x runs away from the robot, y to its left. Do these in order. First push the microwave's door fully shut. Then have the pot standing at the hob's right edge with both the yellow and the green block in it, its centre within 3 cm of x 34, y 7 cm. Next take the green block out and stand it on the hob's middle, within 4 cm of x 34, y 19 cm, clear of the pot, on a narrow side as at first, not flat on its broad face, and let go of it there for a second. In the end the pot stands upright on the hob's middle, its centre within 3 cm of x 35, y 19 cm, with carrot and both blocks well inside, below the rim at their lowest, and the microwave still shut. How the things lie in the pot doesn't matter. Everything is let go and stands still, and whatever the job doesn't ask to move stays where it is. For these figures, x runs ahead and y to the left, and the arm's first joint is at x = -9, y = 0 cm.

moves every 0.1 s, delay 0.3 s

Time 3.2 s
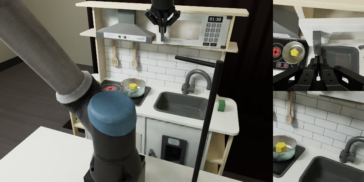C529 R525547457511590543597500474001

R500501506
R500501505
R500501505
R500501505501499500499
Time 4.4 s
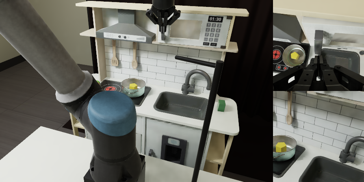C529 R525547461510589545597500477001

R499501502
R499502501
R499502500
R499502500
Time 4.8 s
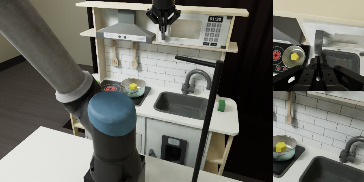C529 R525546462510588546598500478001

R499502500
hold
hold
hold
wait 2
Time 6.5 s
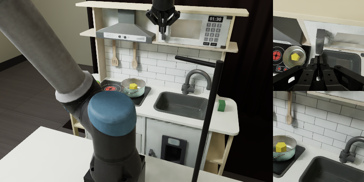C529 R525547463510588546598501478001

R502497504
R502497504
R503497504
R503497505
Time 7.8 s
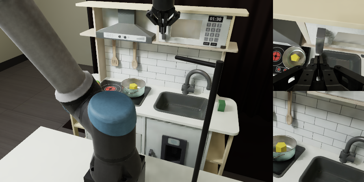C529 R525548464510589545598500478001

R498499496
R498500496
R498500496
R498500495
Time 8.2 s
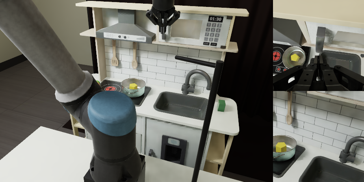C529 R525548463510588546598500478001

R499500496
R499500497
hold
hold
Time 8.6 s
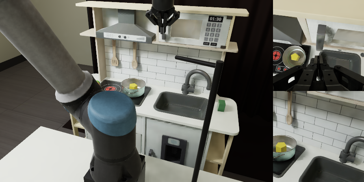C529 R525548462510588546598500478001

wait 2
R497502495
R495504490
R492506486
R493506486
R492510490500499500514
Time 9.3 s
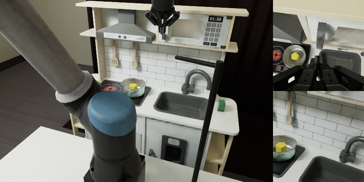C529 R525548461510588546598500478001

R492514493
R492518496501498500500
R492521498
R492522499501497499494
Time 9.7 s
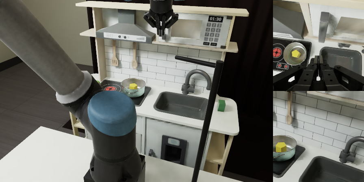C529 R523549458510588546598500478001

R493520499501497499490
R493520501501497499500
R493520502502497499500
R493521504502498499507
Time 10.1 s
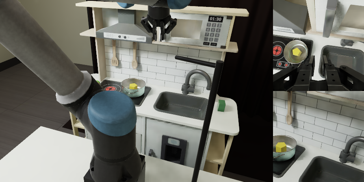C529 R521554457509588546598501480015

R493522505502498499509
R493523506502498499509
R493523506501498500509
R493524506501497500500
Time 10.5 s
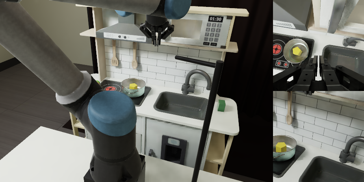C529 R519559458509587548598500482005

R493524506501497500500
R495519505
R495518505501498500509
R495519505501498500509
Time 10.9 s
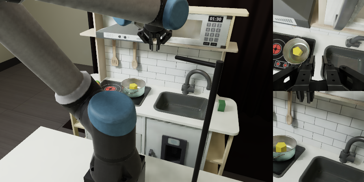C529 R518565459508587549599500484014

R494520506501498500509
R494522507501498499509
R494523507502497499500
R494524507502497499500
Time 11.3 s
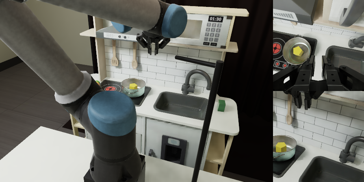C529 R516569460507586550599500485018

R494524507502497500500
R493524507
R495519506
R495519506501498500500
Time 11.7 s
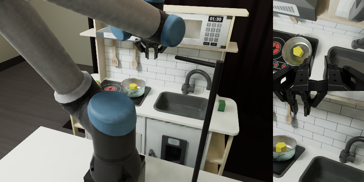C529 R515574461507586551599499487023

R495519506
R495521506501498499500
R494522507
R494523507501497499500
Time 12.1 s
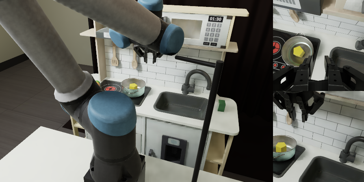C529 R514579462506585552599500489023

R494524507
R494524507501497500500
R494524507501497500500
R495519506
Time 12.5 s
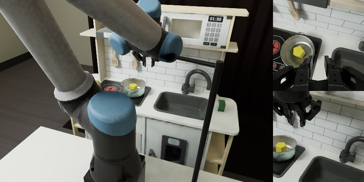C529 R513584464506585553600499491023

R496519506
R496519507501498500500
R496521507
R496522508501497500500
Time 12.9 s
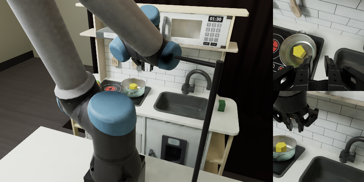C529 R511590465505584554600499493023

R496522508501497500500
R496522508501497500500
R496521508501497500500
R496519507
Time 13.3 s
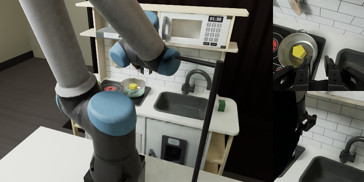C529 R511594467504584554600499494023

R497518507
R497515505500498501500
R498513505
R498512505
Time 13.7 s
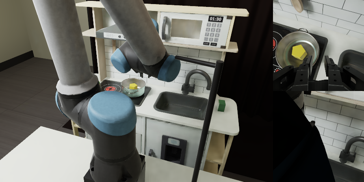C529 R510599468503584555600499496023

R499511505500498500500
R499511505
R499510504
R499509504501498500500
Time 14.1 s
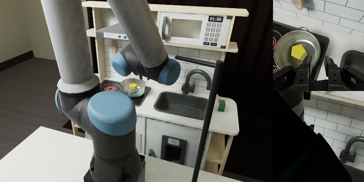C529 R510602469501584555600500497023

R499508504
R499508504
R499507503
R500506503
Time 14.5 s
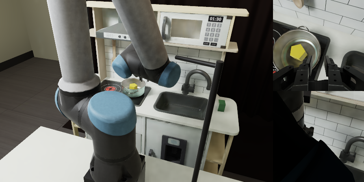C529 R509605470501583555600500499023

R500506502
R499505502
R499505502
R499505502500499501500
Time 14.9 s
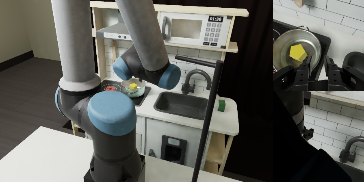C529 R509606471500583556600500499023

R499505503
R499505503
R500505503
R500504503
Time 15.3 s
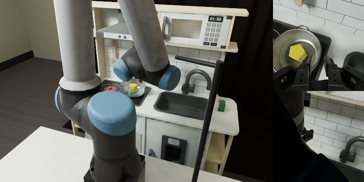C529 R509607471500583556600500500023

R501504503
R501503503
R501503503
R500502503
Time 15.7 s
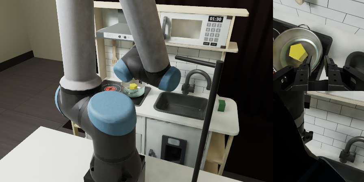C529 R509608471499583555600501500023

R500501503
R500501502
R500500502
R501500502
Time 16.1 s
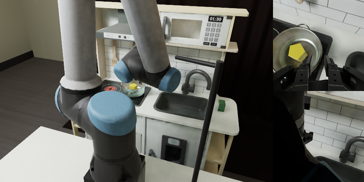C529 R509609472499583555600501500023

hold
hold
hold
hold
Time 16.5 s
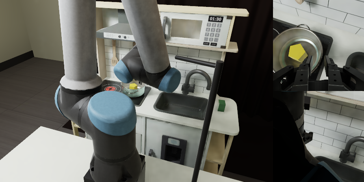C529 R509609472499583556600501500023

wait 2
R501504503501498500500
R501508506502497500500
R502511509503496500500
R502513510503497500500
R501513510502498500500
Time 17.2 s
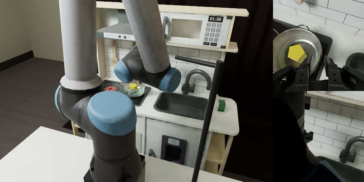C529 R509610473499583556600501501023

R501513510
R501512509
R500511509501499500500
R500510508
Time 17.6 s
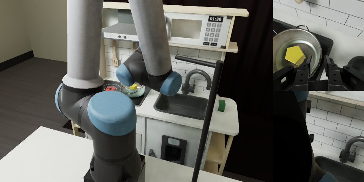C529 R510612475498582557600501503023

R500509507
R500508506
R499507506
R499506505
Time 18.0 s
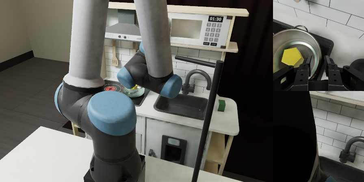C529 R510615477497582558600500504023

R499506505
R499505504
R500505504
R500505503
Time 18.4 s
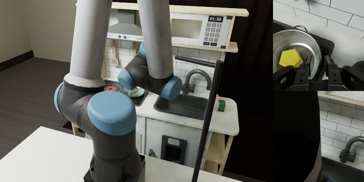C529 R510617478497581558600500504023

R500504503
R500504503
R499504502
R499504502
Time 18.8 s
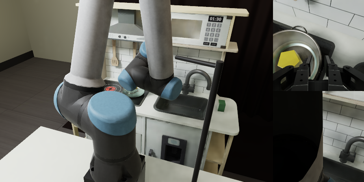C529 R510618479497581558600501504023

R499504502
R499504502
R500504503
R500503502
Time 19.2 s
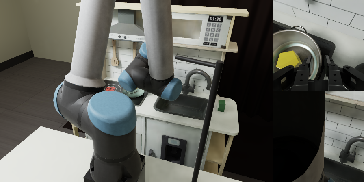C529 R510619480497581558600501504023

R500503502
R500503502
R499503502
R499502502500499500477
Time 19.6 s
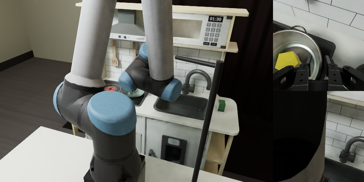C529 R510620480497581558600501504023

R499502501500499500477
R500501501500499500477
hold
R500500500500500500490
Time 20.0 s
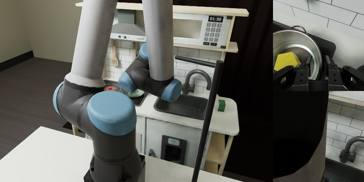C529 R510620481497581558600501504023

R500501499500500500491
R500501499500500500491
R500501499500500500491
hold
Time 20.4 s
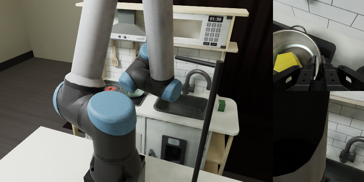C529 R510620481497581558600500505009

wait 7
R499496498
R500491497
R503485493500499500492
R506481489500497500492
R509482485500495500492
R511485483500494500492
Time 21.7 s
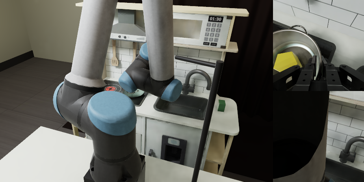C529 R510620481497581558600500505008

R512489482501493500492
R513491481501492500492
R513496482501492500492
R512500483501493500492
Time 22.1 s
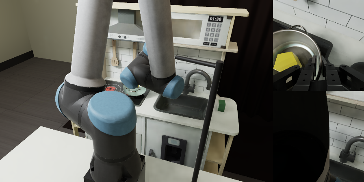C529 R512616478495581558600500508008

R512502484500493500492
R510504486500494500492
R508503489500495500492
R505505492500497500492
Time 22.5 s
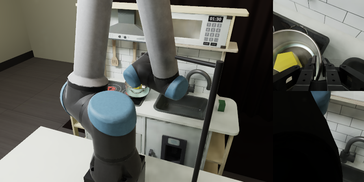C529 R515615473491581558599500515008

R504507495
R502508497
R502509498501499500492
R501509498
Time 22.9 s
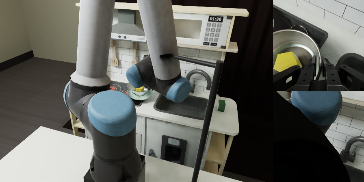C529 R517617470489581557598500519008

R501507499
R500506499
R500505500
R500504500500499500514
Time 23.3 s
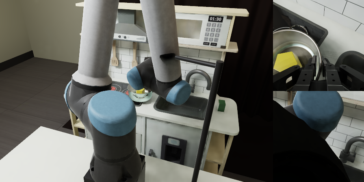C529 R518619470488581557598500520008

R500502500500499500514
R500501500500500500514
R500501500500500500514
R500500500500500501507
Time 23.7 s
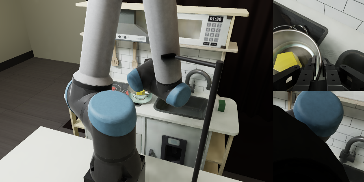C529 R518620469488581557598500520008

hold
hold
hold
hold
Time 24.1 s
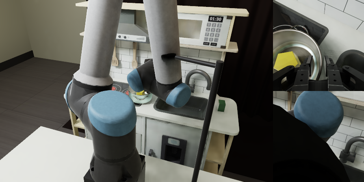C529 R518621469488581557598500520022

hold
hold
hold
R499499500500500499518
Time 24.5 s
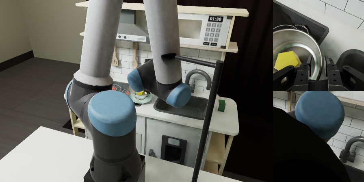C529 R517621469487581557598501520022

R497500500500500499518
R497500500500500499518
R495501499500500500536
R494501499500500500524
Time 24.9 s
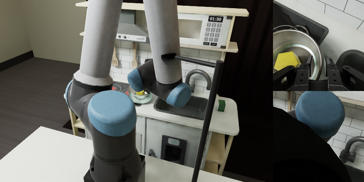C529 R518620469487581557598501520022

R494501498500500500518
R493501498500500500518
R493501498499500500506
R494501499
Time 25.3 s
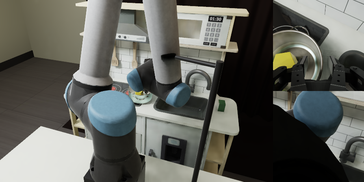C529 R517620469488581558598500520045

R494501499
R494501498
R494502498
R494502498
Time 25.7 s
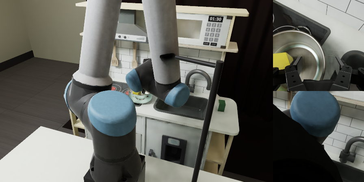C529 R516620469488581558598500520057

R494502498
R494501498
R493501498
R494501498
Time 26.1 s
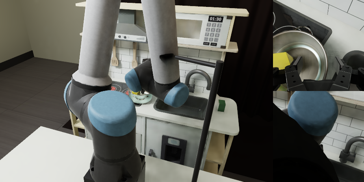C529 R515620469488581557598500520057

R495501498
R496501498
R497501498
R498501499
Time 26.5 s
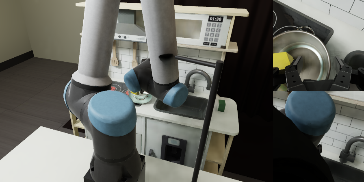C529 R514620469488581557598500520057

R498501499
hold
hold
hold
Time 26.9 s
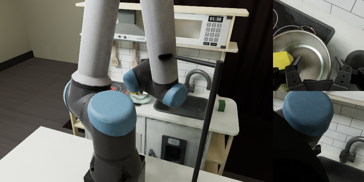C529 R513620469488581557598500520057

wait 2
R503495501500500500492
R505489501500500500492
R507484496494504500491
R508481491488507499490
R509479485481511499500
